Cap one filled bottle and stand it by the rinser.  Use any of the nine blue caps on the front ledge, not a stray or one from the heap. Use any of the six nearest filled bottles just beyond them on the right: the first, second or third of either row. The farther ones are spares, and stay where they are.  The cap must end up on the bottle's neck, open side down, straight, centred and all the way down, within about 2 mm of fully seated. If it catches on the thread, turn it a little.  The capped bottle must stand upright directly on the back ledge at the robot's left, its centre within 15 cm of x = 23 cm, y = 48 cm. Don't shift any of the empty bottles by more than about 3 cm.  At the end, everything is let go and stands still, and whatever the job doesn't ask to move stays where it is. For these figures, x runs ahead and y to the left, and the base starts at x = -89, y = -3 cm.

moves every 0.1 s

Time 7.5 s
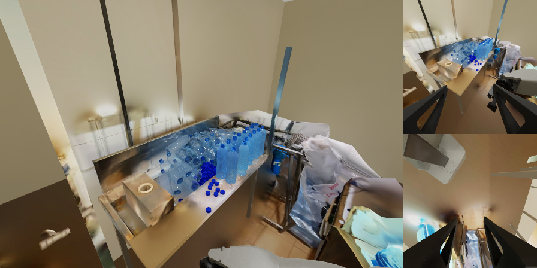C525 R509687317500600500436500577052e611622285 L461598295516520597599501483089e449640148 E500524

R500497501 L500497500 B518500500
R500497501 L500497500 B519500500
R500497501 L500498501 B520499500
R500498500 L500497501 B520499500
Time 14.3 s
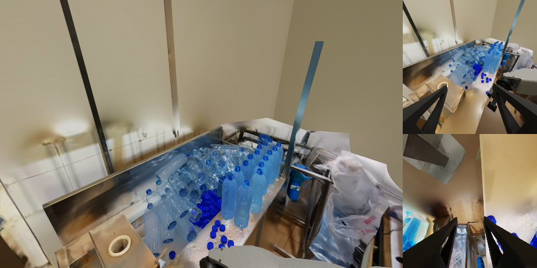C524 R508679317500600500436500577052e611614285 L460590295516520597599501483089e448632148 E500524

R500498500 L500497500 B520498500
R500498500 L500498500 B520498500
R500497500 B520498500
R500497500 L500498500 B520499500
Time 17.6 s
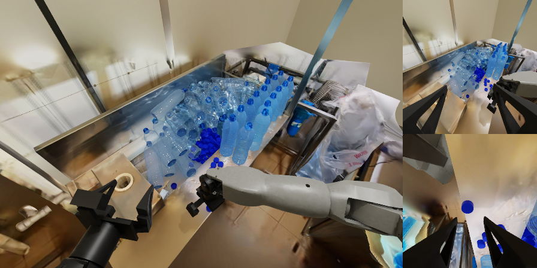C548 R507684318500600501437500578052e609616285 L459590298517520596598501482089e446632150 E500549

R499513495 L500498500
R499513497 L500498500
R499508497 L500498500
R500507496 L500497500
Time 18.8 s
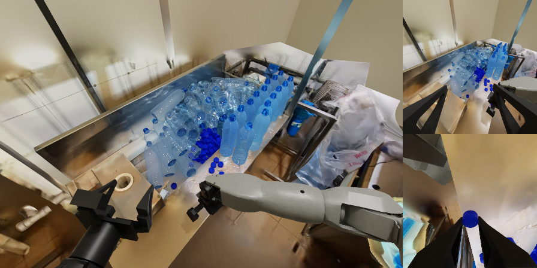C548 R507692317500600501437500578031e608619282 L459590298517520596598501482089e446632150 E500549

R500499500500500500470 L500497500
R500499499500500500470 L500498500
R500499500500500500470 L500498500
L500498500
L500497500
L500498500
L500498500
L500498500
L500498500
L500498500
L500498500
L500497500
L500497500
L500498500
L500498500
L500498500
R501489500 L505504513501504500500
R501479501 L509511526501508499500
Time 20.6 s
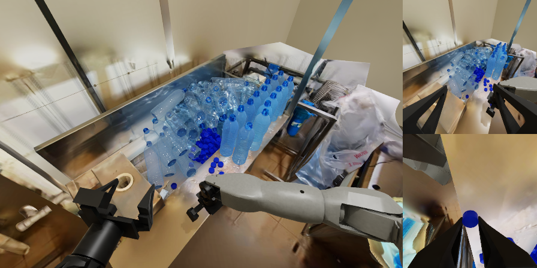C548 R507692316500600500437500578031e608619282 L460592300520520596598500479089e444634153 E500549

R501472502 L510514533501510499500
R503467509501499501490 L509511534502509500500
R506463519504498502490 L511512532502509500500
R508462523504498502490 L511512532502510500500e470509536
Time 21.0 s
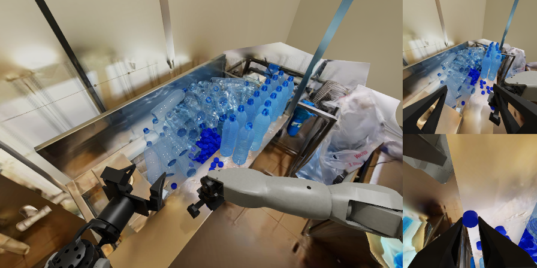C548 R508683319499600503436497576031e610615284 L464599313533518593594499467089e436641168 E500549

R510462522503498501490 L509513532502510500500e469507537
R509462521503498501490 L509513533502510500500
R509461521504498502490 L509513533501509500500
R509461522504498502490 L510512533501509500500
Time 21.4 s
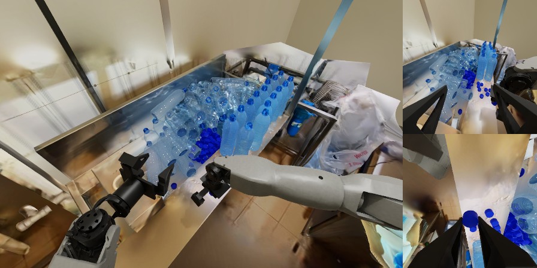C548 R511671327496600508433492574031e615609287 L468606326546517587589499454089e427644182 E500549

R510462521503497502490 L510511533502510500500
R510463521503497502490 L509512533502510500500
R510462521504498502490 L508512533501509500500
R510461521504498501490e512472510 L508512533501509499500
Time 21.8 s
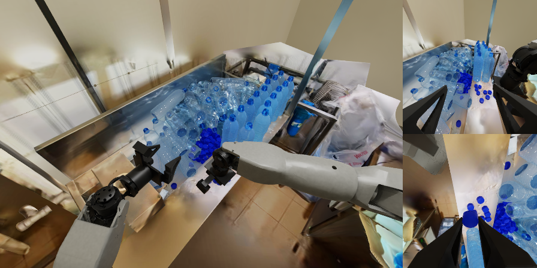C548 R514659335493599512431487571031e619603289 L473612338558515580581499442089e421646196 E500549

R509462519503497501490e511472510 L508511533502509499500
R509459523504497502490 L508512533502509500500
R510460522504498502490 L509512533502509500500
R510463520504498502490 L508511533502509500500
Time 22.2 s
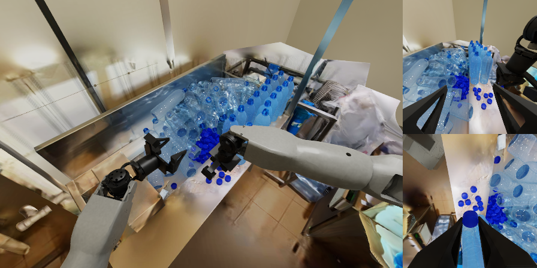C548 R518647344491598516429482568031e622596292 L477619350569513572572499431089e418647210 E500549

R509463519504497502490 L507511534501509500500
R509462519503497502490 L507511534501509500500
R509461520503498502490 L507510534502509499500
R509461521504498501490e508474506 L507510534502509499500
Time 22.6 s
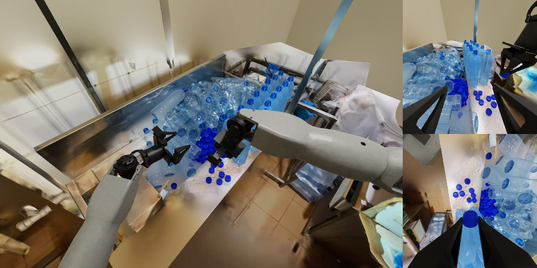C548 R521635351487597520427477564031e625590293 L481626362578511561562499421089e417646225 E500549

R510461521504497501490e508474506 L508511535501509500500
R510461522504498502490 L508510534501508500500
R512465524504498502490 L510508533502508499500
R512468525504498502490 L514510531502509499500
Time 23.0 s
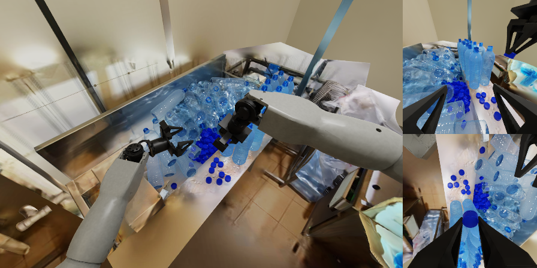C548 R524624360484596525425472559031e627584294 L485632374586510551551500414089e419643241 E500549

R511471523504498502490 L515510528502509499500
R512475526 L521508526501509499500
R513479528 L524508525501508500500
R513482528 L524508523501508500500
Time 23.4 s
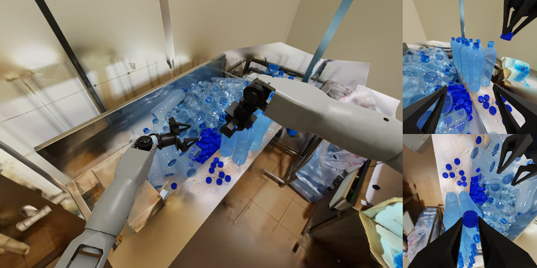C548 R530618370483595527424470558031e628581295 L493639383591510539539501408089e424641255 E500549

R512485529 L527506519501508499500
R511488531 L529507518500508499500
R510490530 L530507515500507500500
R506490519 L521502511500505500500
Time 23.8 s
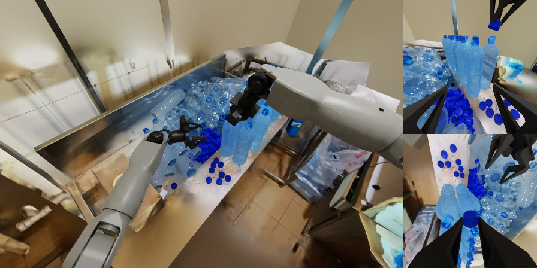C548 R535617382483595527425470558031e626579297 L503644389595509529530500404089e432638266 E500549

R504490514 L516500508501504500500
R504491514 L515502508501504500500
R504491515 L514503508500503500500
R504491513 L515501506500503499500
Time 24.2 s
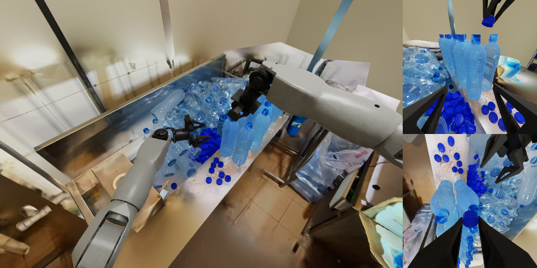C548 R537617388483595527424470558031e624579298 L508646392596509525525501403089e436636271 E500549

R502490510 L514500504500503499500
R501490508 L510499504500503500500
R501490507 L508499504
R501490507 L507498504501502500500
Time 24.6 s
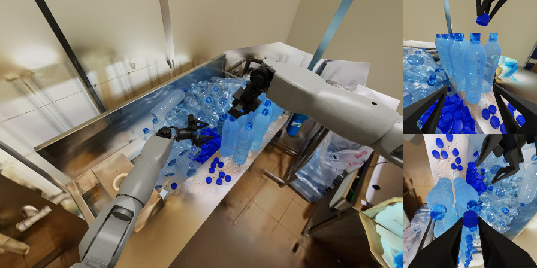C548 R539618391483595527424470558031e623578299 L511647393597509522522501402089e439634275 E500549

R501490507 L509499503
R500489507 L509500503500502500500
R499489504 L507498502
R498489501 L503496501
